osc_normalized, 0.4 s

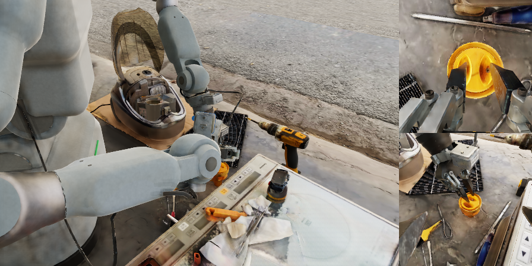R 382 -106 277, 31 77 -56, 92 -38 -1, 100. L 433 30 111, 25 -37 -90, -82 -57 0, 25. Camera 219 -792 828, 14 80 -58, 99 -17 1

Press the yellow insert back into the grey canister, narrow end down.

[0.000, 0.000, 0.000, 0.000, 0.000, 0.000, -0.99, 0.009, 0.001, -0.080, 0.000, 0.000, 0.000, 0.52]
